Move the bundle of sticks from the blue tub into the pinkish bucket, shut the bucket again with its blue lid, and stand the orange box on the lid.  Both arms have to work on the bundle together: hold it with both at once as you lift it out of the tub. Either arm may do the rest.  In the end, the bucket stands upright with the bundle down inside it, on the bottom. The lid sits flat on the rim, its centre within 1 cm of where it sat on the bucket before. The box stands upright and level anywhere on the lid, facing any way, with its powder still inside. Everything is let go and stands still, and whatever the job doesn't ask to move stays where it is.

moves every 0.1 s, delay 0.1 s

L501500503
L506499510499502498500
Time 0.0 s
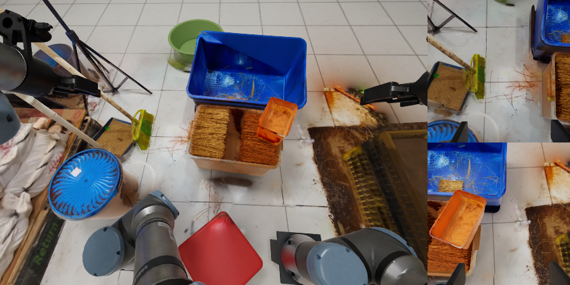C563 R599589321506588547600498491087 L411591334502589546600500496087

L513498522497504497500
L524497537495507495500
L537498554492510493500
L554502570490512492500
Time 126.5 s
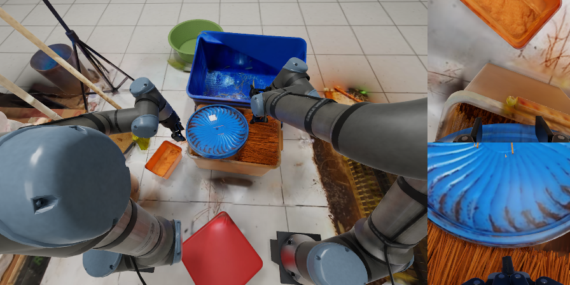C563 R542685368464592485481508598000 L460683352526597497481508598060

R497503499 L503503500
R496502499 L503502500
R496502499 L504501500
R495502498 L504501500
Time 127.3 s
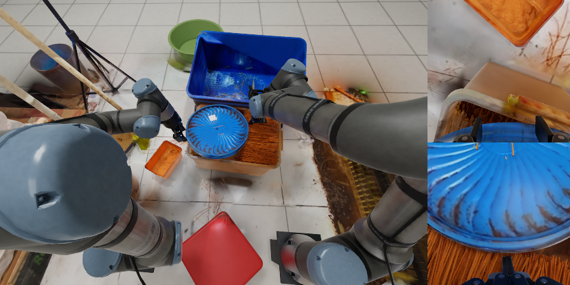C563 R540685368464592485481508598000 L462684352526597497481508598060

R496501499 L503500501
R497501499 L502500501
R498501499
hold
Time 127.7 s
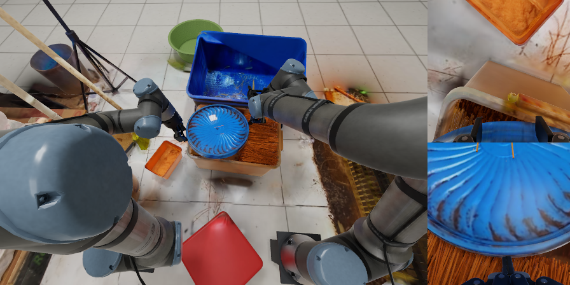C563 R539686367464592485481509598000 L462684352526597497481508598060

hold
R498500499 L501500501
R497500499 L502500501
R497500499 L502500501
R497500499 L503500501
R497500499 L502499501
R497499499 L502499501
R497499499 L502499500
R497499499 L502499500
R497499499 L502499500
R497499499 L502499500
R497499499 L502499500
R497499500 L502499500
R497499500
R497497500 L502498500
R497496500 L502496500
R497492500 L502492500
R497489500 L502489500
R497484500 L502485500
R497481500 L502482500
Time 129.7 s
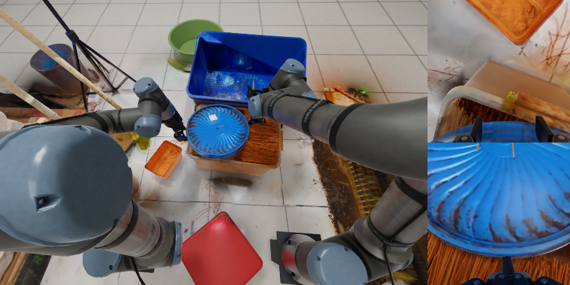C563 R539685367464592485481509598000 L462683352525597497481508598060

R497479500 L502480500
R497478500 L502479500
R497482500 L502484500
R497487500 L502488500
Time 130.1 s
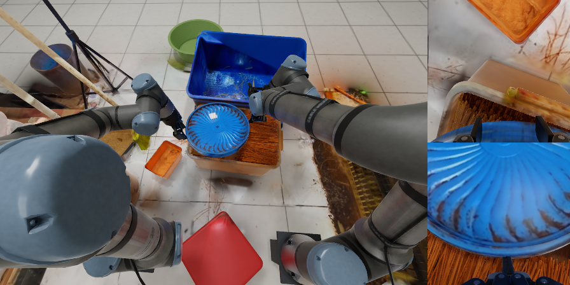C563 R539680367464592485481509598000 L462678352525597497481508598060

R497491500 L502493500
R497494500 L502495500
R497495500 L501497500
R497496500 L501498500
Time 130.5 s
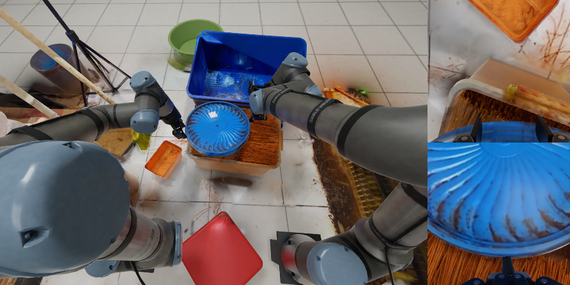C563 R539679367464592485481509598000 L462677352525597497481508598060

R497497500 L501498500
R497497500 L502498501
R492497499500498501500 L496498497500499500500
R486497498 L491499494
R481497497500497501500 L486499491500498500500
R477498496501497501500 L483500488500497499500
R480498496 L486500489
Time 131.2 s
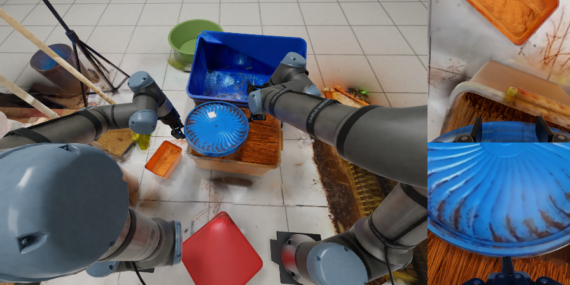C563 R537679367465592484480509598000 L460677351525597497479508598060

R479498496501497501500 L486500489
R479498495500497501500 L486500488501498499500
R477498495500497501500 L484500488501498500500
R475498495500497501500 L483499487501497500500
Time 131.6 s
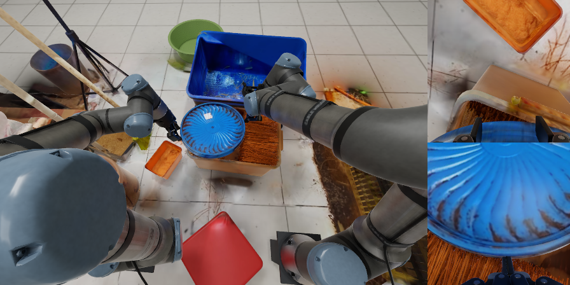C563 R532679366465592484478508597000 L456677348525597498477508597060

R479498496 L486499490
R478498496500497501500 L485499489
R478498495500497501500 L485500489500498499500
R476498495501497501500 L483500488500498499500
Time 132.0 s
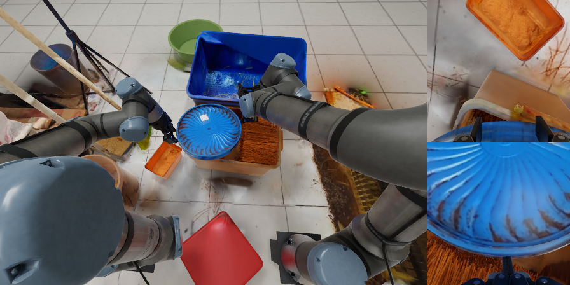C563 R528679365465592483476508597000 L452677346525597499475507597060

R474499495501496501500 L482500486500497499500
R479499496501497501500 L486500489
R479499495500497501500 L486500489
R479500495 L486500488501498500500
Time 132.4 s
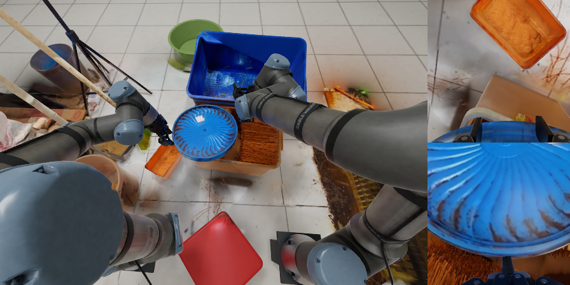C563 R523679364465592483473507596000 L448677343525597499473508596060

R477499494500497501500 L484500487
R475499494500497501500 L483500486501498500500
R479498496500497501500 L486500489
R478498496500497501500 L486500489500498499500
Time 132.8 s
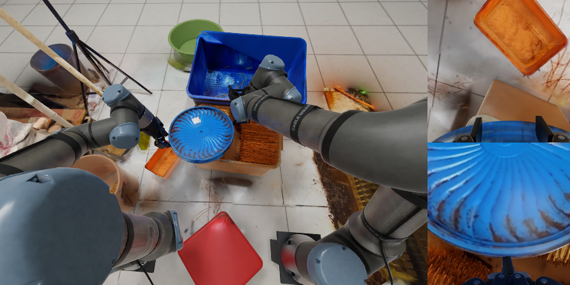C563 R519679363466592482471507596000 L444677340525597500472507596060

R477498496500497501500 L485500489500497499500
R476499495500497501500 L484500487500497499500
R474499494501497501500 L482500486500497499500
R479499495 L487500489
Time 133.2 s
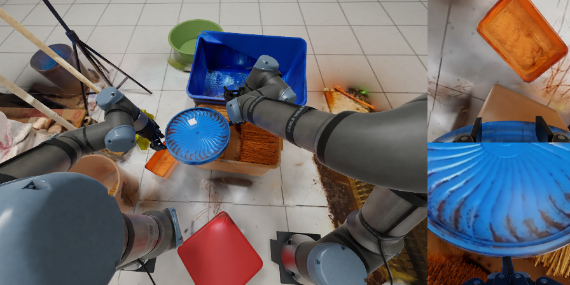C563 R514679362466592482469507595000 L439677338525597501470507595060

R478499495501497501500 L486500489500498499500
R478499495500497500500 L486501488500497500500
R476499494500497500500 L484501487
R474499494500496500500 L483501486501497500500
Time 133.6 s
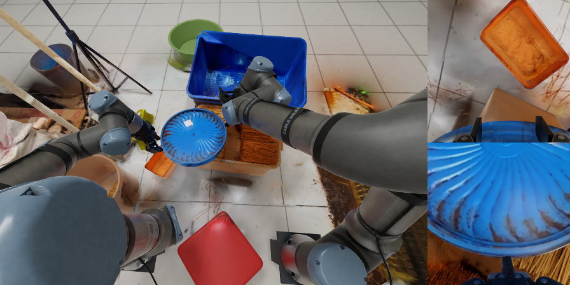C563 R510679361466592482467507594000 L435677335525597502468507594060

R479498495500497501500 L487500489
R479499495500497501500 L487500489
R478499495500497501500 L486500489501497499500
R476499495500497501500 L484501488500497499500
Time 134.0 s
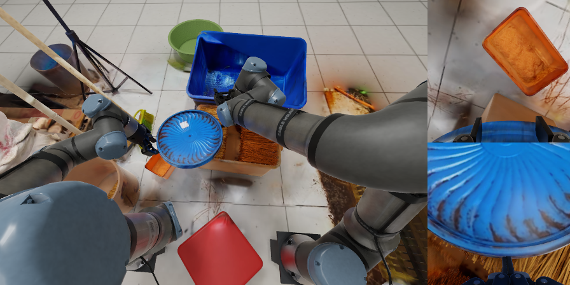C563 R505679360467592481465507594000 L431677333525597503466506594060

R474498494500497501500 L483501487500497499500
R473498494500496501500 L482501486500497499500
R472498494500496501500 L482501485500497499500
R472498494501496501500 L482501485500497499500
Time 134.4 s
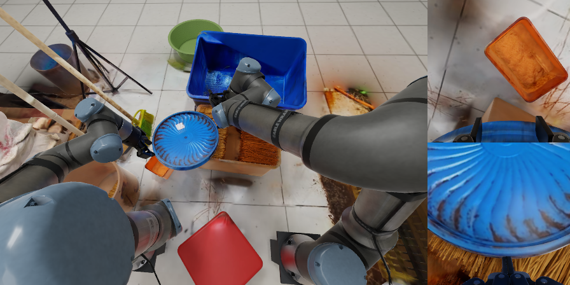C563 R500679359467592480463506593000 L427677330525597504464506593060

R472499494500496501500 L481501485501497499500
R472499493500497501500 L482501485501497500500
R472499494501497501500 L482501486501497500500
R472499494501497501500 L482501486500497500500
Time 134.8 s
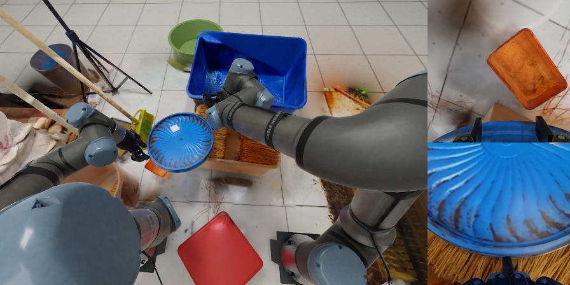C563 R494679357467592480461506592000 L422677327525597505461505592060

R472498494501496501500 L482501486500497499500
R477498495500497501500 L487501489
R477498495500497501500 L487501488500497499500
R477498494500497500500 L487501488
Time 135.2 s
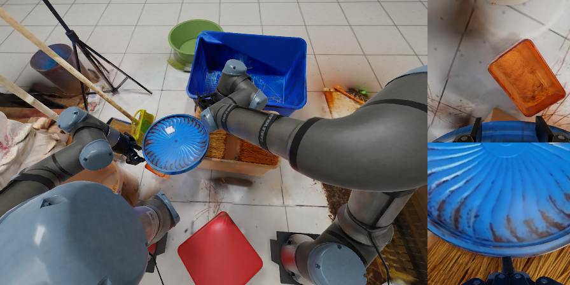C563 R489679356468592480458505591000 L417677324524597506459505591060

R475498494500497500500 L485501487501497499500
R474498493500496500500 L484501486501497499500
R479499494500497501500 L488501489
R478499494500497501500 L488501489
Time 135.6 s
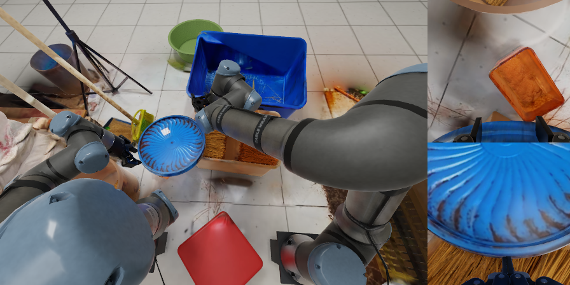C563 R484679355469593479456506590000 L413677321524597507457505590060

R478499494500497501500 L487501489500497499500
R476499494500497501500 L486501488
R474498494500497501500 L484501487500497500500
R478498495 L488501489
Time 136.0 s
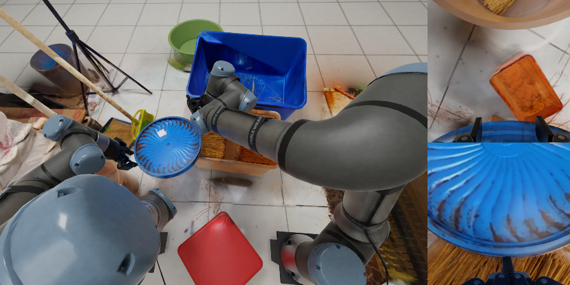C563 R479679354469593478454505589000 L409678319524597507455504589060

R477498495500497501500 L487501489500497500500
R477498494500497501500 L487501489
R475498493500497501500 L485501488500497499500
R474499493500497501500 L485501487501497499500
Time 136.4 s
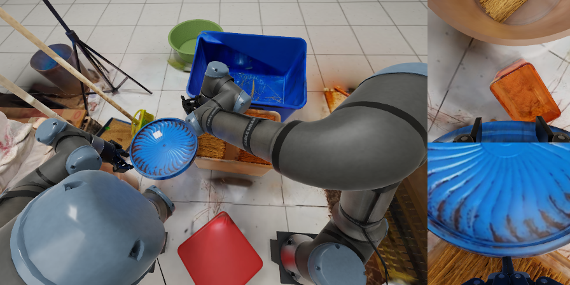C563 R474679353469593478453505588000 L405678316523597508453504588060

R478499494 L488501489
R479499494500497500500 L489501490
R480498494 L490501491500498499500
R480498495500497500500 L490501491
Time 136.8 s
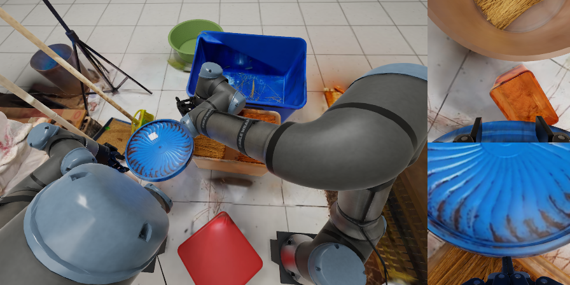C563 R470680352469593478451505587000 L401678314523597509451504587060

R481498495 L490501491500498499500
R481498495500497501500 L491501491
R482498495 L492501492
R485499495 L494502493500498499500
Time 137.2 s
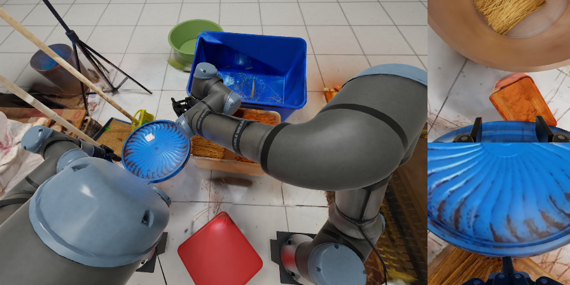C563 R466679351470593477449505586000 L398678312523597509450504587060

R486499496 L495502493
R486498496500498501500 L495502494
R487498496 L496501494
R487498496 L496501494500499499500
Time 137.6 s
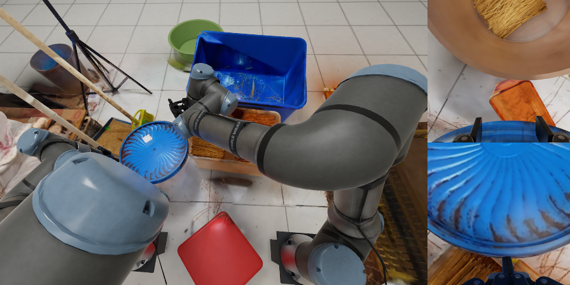C563 R464680351470593477449505586000 L396678310523597509449504586060

R488498496 L497501495
R489498496 L497501495
R490498497 L498501496501499499500
R491498497500498501500 L499501496
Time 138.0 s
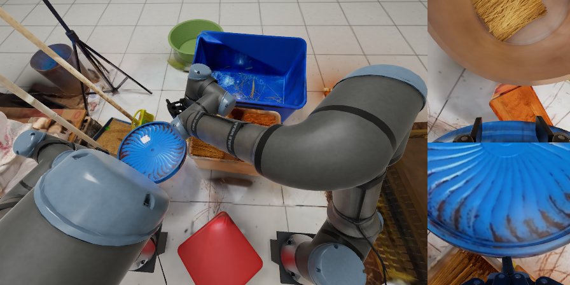C563 R462680350470593477448504585000 L395678309523597510448504586060

R491498497 L499501496
R492498497 L500501497
R492499497 L500501497
R492498498 L500501498
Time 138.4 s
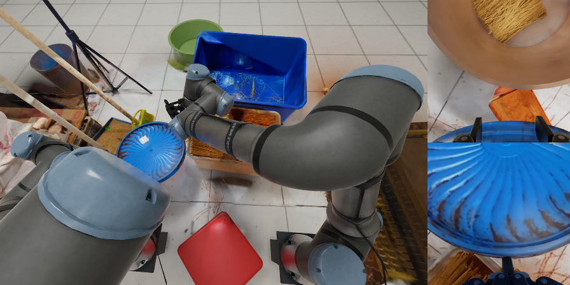C563 R460680350470593477447504585000 L394678309523597510448503585060

R492498498 L500501498500499499500
R492498498 L500501498
R492498497 L500501497
R492498497 L500501497
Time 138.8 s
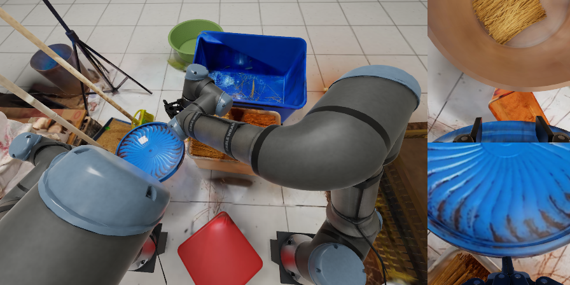C563 R459680350470593477447504585000 L393678308523597511447503585060

R493498497 L500501497
R493498497 L500501497
R493498497500499500500 L500501498
R494498498 L501501498
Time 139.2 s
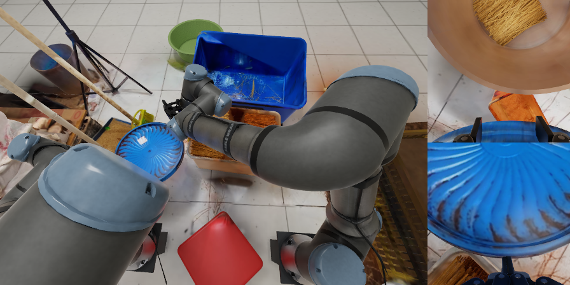C563 R458680349470593477447504585000 L392678308523597511447503585060

R495499498 L502501499
R495499498 L502501499
R496499498 L503501499
R496498498 L503501499
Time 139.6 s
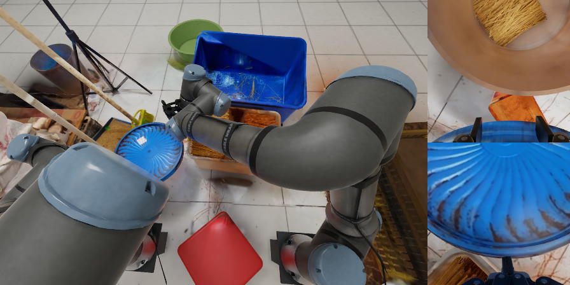C563 R458680349471593477447504584000 L392678307523597511447503585060

R496498498 L503501499
R496498499 L503501500
R496498499 L503501500
R491498497500498501500 L499501497500499499500
R485498496 L494501494
R479498494500497501500 L489501491500497499500
R476498493500496501500 L486501488500497499500
R479498494500497501500 L489501490
R478498494500497501500 L488501490501497499500
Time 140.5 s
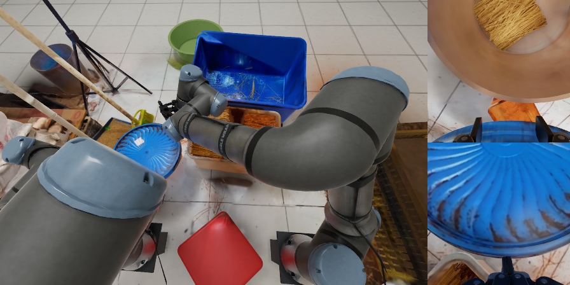C563 R454680348471593476445504583000 L389678305522597511445503584060

R477498493500497501500 L488501490
R475499493500497501500 L486501489501497499500
R474499492500497501500 L485501488
R478499493 L488501490
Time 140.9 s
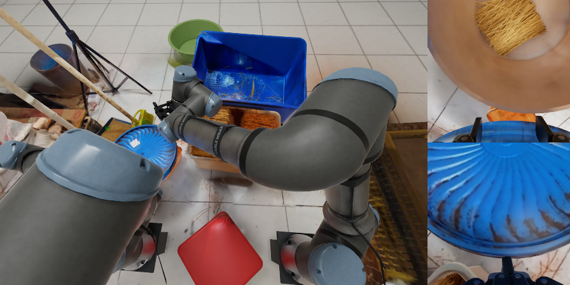C563 R449680347471593476443504582000 L385678303522597512443503582060

R478498493500497501500 L488502490500498499500
R477498493500497501500 L488502490500497499500
R475498493500496501500 L486502489
R474498492500496500500 L485501488501497499500
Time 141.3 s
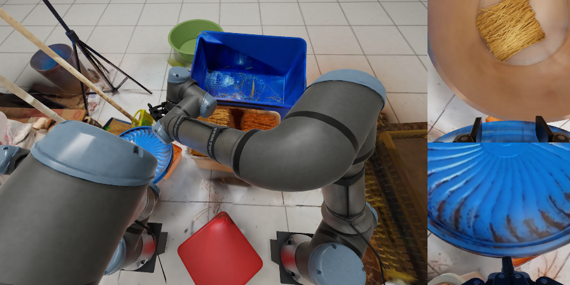C563 R445680346472593476442503581000 L381678300522597513442503581060

R478498493500497500500 L488501490
R477499493500497500500 L488501490501498499500
R477499493500497501500 L488501490501498499500
R476499493500497501500 L487501490500497499500
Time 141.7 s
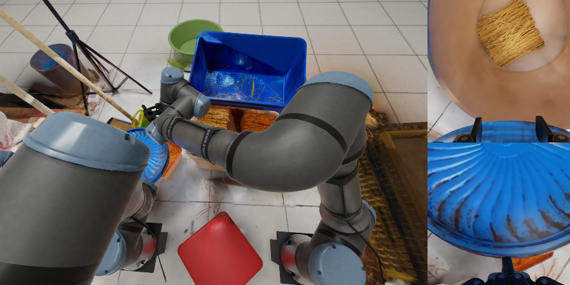C563 R440680345473593475440503580000 L377678298522597514440502580060

R474499492501497501500 L486501489500497499500
R478498493500497501500 L489501491
R477498493500497501500 L488501491
R477498493500497500500 L487501490501498499500
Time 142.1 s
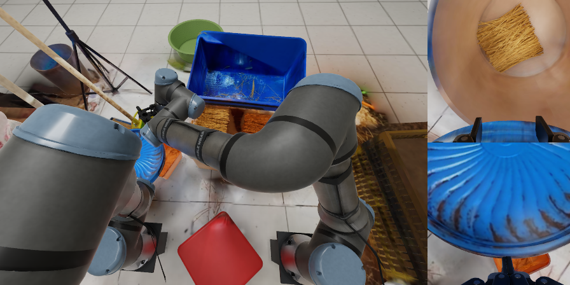C563 R435680344473593475438503578000 L373678295521597514438502579060

R475498492500497500500 L486502490501497499500
R474498492500496501500 L485502489501497499500
R478498493500497501500 L488502491
R477499493500497501500 L488501491
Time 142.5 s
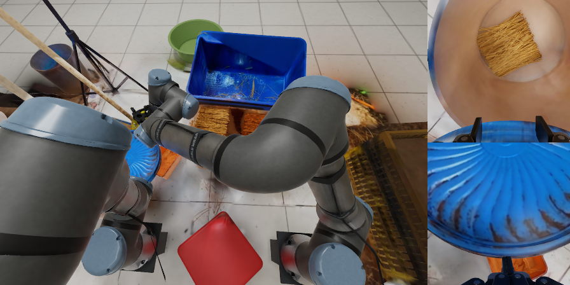C563 R430680343473593475436503577000 L369679293521597515436502577060

R477499492500497501500 L488501491501498500500
R475498492500497501500 L486501490501497500500
R474498491500496501500 L485501489501497500500
R477498492500497500500 L488501491
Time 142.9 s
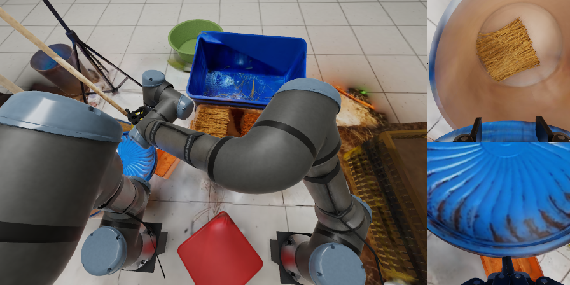C563 R425680342474593474435502576000 L366679290520597516435501576060

R477498492500497500500 L488501491
R477499492500497500500 L488501490500498499500
R475499492500497501500 L487502490500497499500
R474499491500496501500 L486502489500497499500
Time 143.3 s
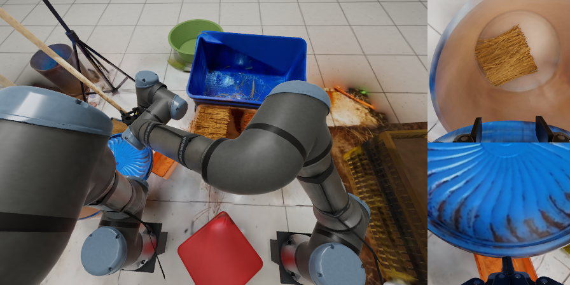C563 R420680340475593474433503574000 L362679288520597516433501575060

R477498492500497501500 L489502491
R477498492500497501500 L488502491
R477498492500497501500 L488501491501498499500
R475498491500497501500 L487501490501497499500
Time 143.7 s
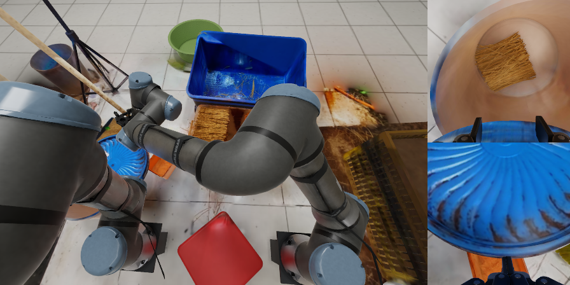C563 R415680339475593474432502573000 L358679286519597517432501573060

R474498491501496501500 L486501489501497499500
R477498492500497500500 L488501491
R477498492500497500500 L488502491
R477498492500497500500 L488502492501498499500
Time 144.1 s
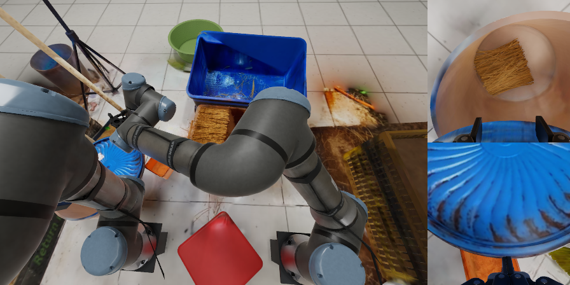C563 R410680338475593473430502571000 L355679283519597517430501571060

R475499491500497501500 L487502491501497499500
R474499491500496501500 L486501490501497499500
R478499492500497501500 L488501492
R477498492500497501500 L488501492
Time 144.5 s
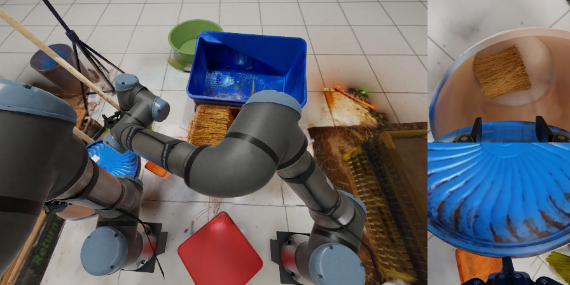C563 R405680337476593473428502570000 L351679281519597518429501570060

R477498491500497501500 L488501492501498499500
R475498491500496500500 L487501491501497499500
R474498491500496500500 L486502490501497499500
R477498492500497500500 L488502492
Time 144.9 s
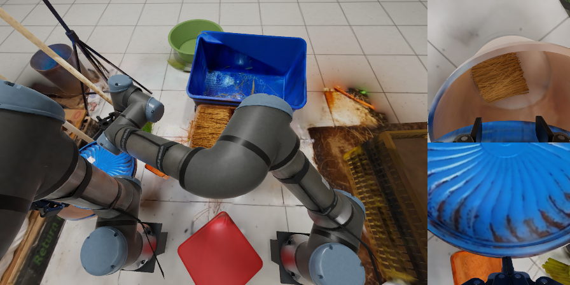C563 R400680335476593473427501568000 L347679278519596519427501568060

R477498491500497501500 L488502492501498500500
R477499491500497501500 L488501492501498500500
R476499491501497501500 L487501491501497500500
R474499490501496501500 L486501490501497499500
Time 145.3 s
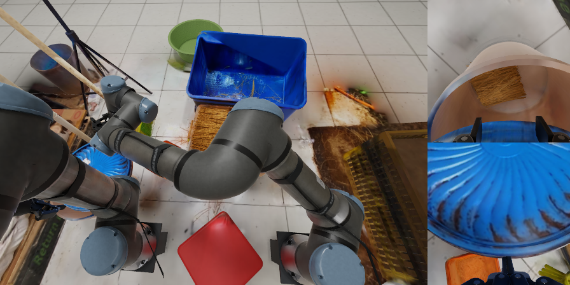C563 R395680334477593472426501567000 L343680276518596519426500567060

R478499491500497501500 L488501492
R477500491500497500500 L488503492
R478501491500497500500 L488504493501498499500
R478502491 L488505493
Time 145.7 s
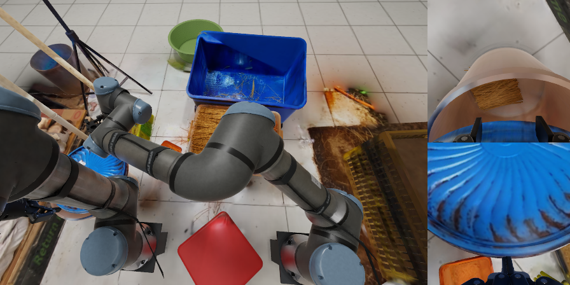C563 R390680333477593472424501565000 L340680274518596520424500565060

R478503491500497501500 L489506493501498499500
R479503491 L489506493
R484502492 L493505495
R486504493 L495507496
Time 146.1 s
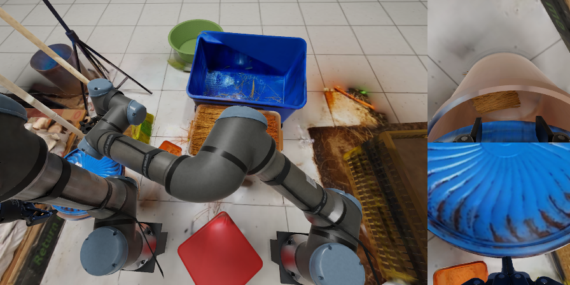C563 R386681332478594472423501564000 L336681272517596521423500564060

R489505493 L496508498
R490507494 L497510498
R491508494 L497510499
R491507494 L498510499
